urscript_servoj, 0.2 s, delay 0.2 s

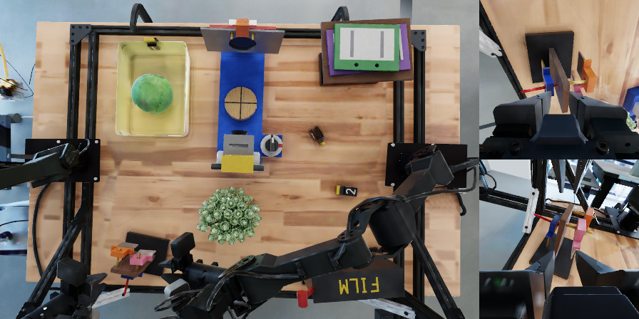R joints 27 144 122 -9 21 -1, -253 174 132, -5 88 -48, 97 16 19, 24. L joints -71 101 89 -82 -21 -61, -271 306 164, 17 -30 -94, 96 -16 22, 19. Camera -14 -5 737, 3 2 -100, 2 -100 -2
servoj([0.4739, 2.5082, 2.1312, -0.1588, 0.3692, -0.0183]) # right
rq_move(178) # right
servoj([-1.2466, 1.7626, 1.5455, -1.4279, -0.3610, -1.0643]) # left
rq_move(194) # left

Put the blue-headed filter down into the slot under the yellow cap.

rq_move(177) # right
servoj([-1.2677, 1.8103, 1.5806, -1.4312, -0.3809, -1.0766]) # left
rq_move(198) # left
